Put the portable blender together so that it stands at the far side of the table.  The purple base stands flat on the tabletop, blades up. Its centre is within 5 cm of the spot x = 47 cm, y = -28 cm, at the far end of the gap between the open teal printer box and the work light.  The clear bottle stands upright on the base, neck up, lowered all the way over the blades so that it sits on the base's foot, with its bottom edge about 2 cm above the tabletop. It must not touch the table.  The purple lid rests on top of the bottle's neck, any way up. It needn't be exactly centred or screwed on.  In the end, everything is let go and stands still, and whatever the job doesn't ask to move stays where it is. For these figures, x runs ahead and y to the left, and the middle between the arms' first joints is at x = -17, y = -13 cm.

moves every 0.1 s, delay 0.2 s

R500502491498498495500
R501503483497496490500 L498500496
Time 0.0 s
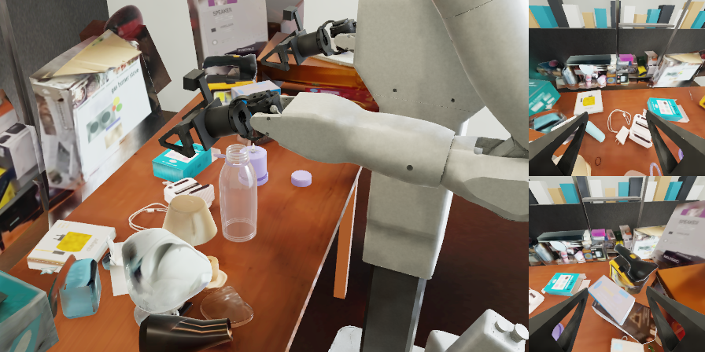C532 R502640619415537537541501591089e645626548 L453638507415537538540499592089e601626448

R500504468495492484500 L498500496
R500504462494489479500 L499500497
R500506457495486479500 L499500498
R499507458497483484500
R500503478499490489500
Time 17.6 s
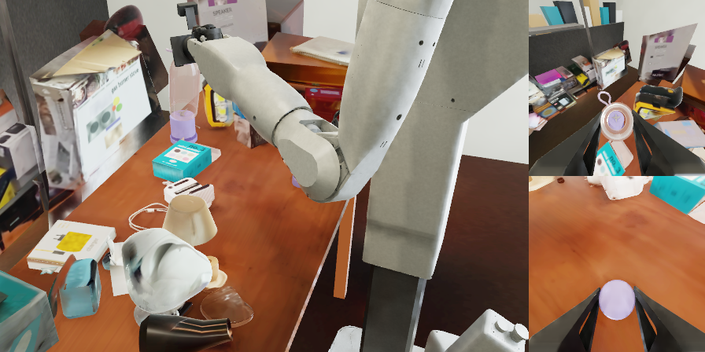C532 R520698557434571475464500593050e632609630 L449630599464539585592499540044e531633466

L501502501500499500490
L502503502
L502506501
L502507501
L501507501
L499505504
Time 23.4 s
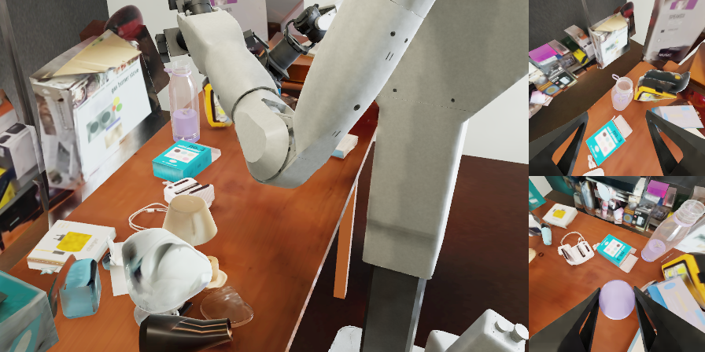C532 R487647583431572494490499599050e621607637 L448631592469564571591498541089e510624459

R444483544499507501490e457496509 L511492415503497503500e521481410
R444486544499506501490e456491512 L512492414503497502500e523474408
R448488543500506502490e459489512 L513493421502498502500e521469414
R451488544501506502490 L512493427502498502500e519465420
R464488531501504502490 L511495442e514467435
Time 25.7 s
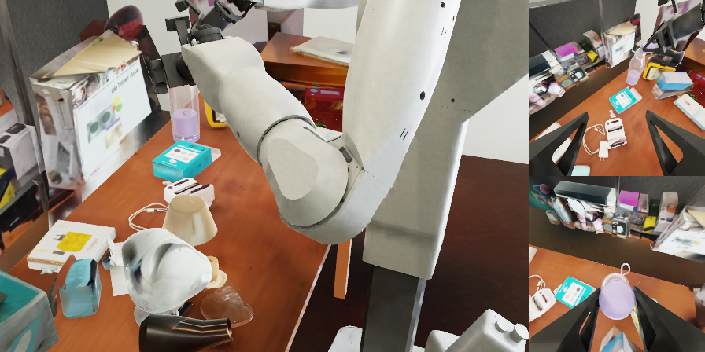C532 R446639618430571506507499600050e589604641 L453625542463557573589499546089e521608405

R498512499
R499509503
R501511502
R501508499
R502506499e499496503
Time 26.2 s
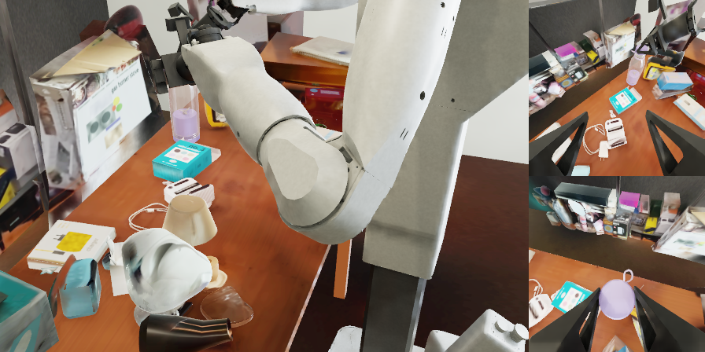C532 R442643616429570504506500600050e585602642 L453625542463557573589499546089e521608405

R502505499e499496503
R501503501
R502504501
R502504500
R501503500
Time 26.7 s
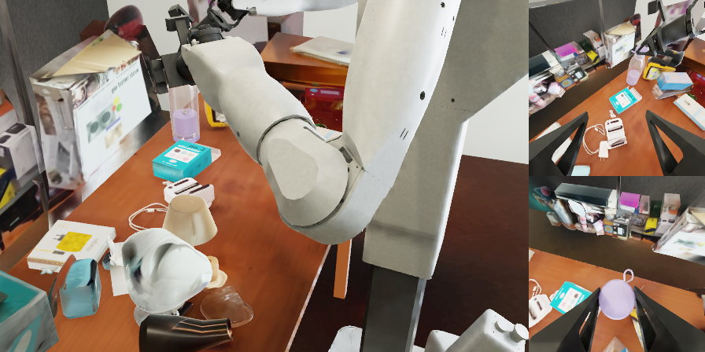C532 R442644616429570504506500600050e585601643 L453625542463557573589499546089e521608405

R501503499
R501503500
R501503500
R501503500
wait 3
R500500500500501500525
R500500500500501500525
R500500500500500500522
R500499498499500500505
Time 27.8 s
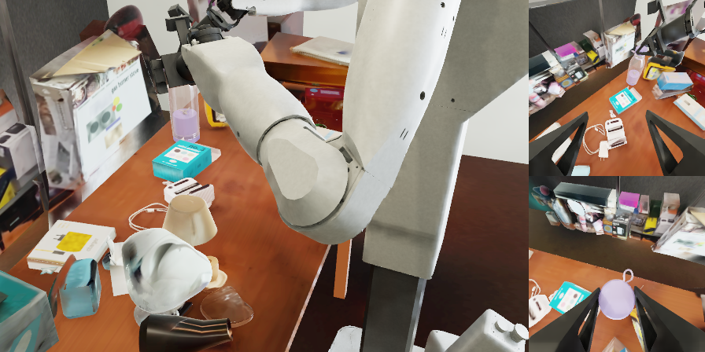C532 R442644617429570505507499600060e585601643 L453625542463557573589499546089e521608405

R500498499
R500498499
hold
R505487500500500501505
R510476500500500501505
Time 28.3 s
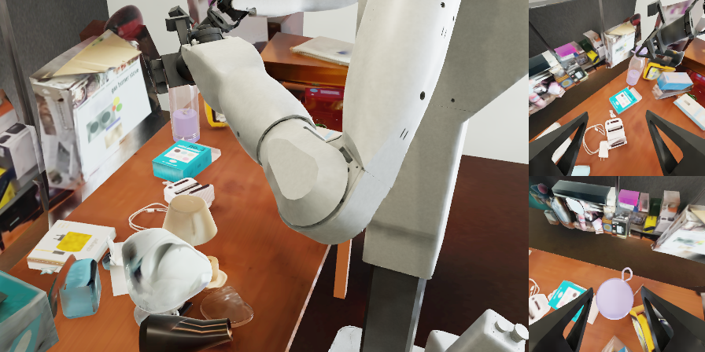C532 R442645617430571505507500600074e586601643 L453625542463557573589499546089e521608405

R525467498500499502510
R537465502501500502508
R544475501501500502508e539478523
R544484500501500502500e539477521
R534490500
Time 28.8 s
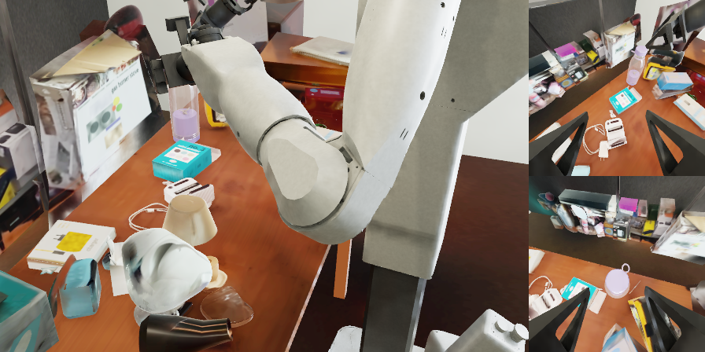C532 R452631616427568505507500600085e594598647 L453625542463557573589499546089e521608405

R525493500500500501500
R511495501
R504498500
hold
hold
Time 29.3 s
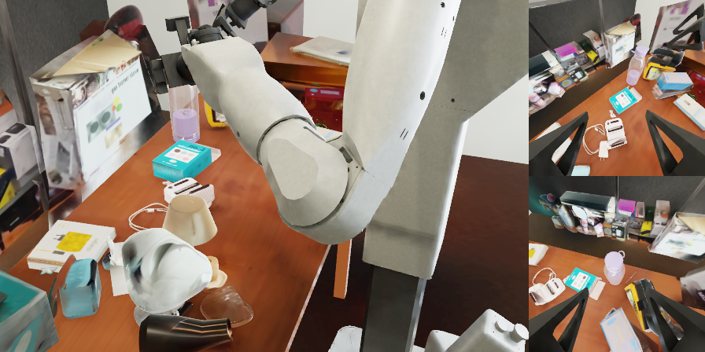C532 R465627617426567506507499600088e606590653 L453625542463557573589499546089e521608405

hold
hold
hold
hold
hold
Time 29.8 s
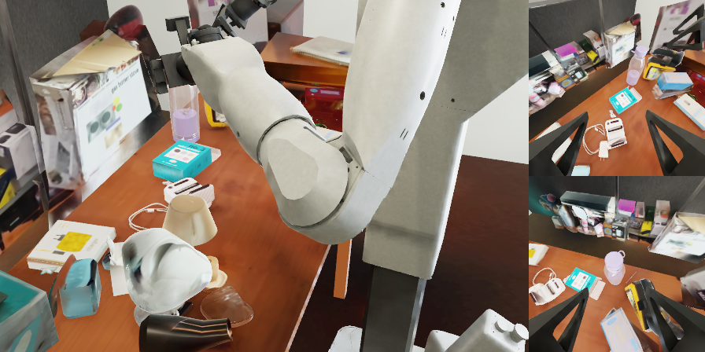C532 R465627616426567506507499600088e606590653 L453625542463557573589499546089e521608405

hold
hold
hold
hold
hold
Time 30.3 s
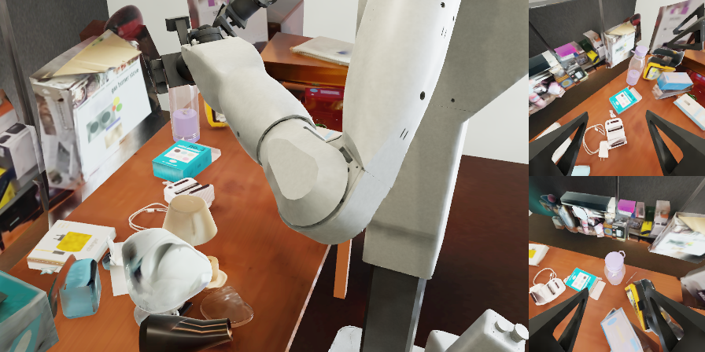C532 R465627616426567506507500600088e606590653 L453625542463557573589499546089e521608405

done
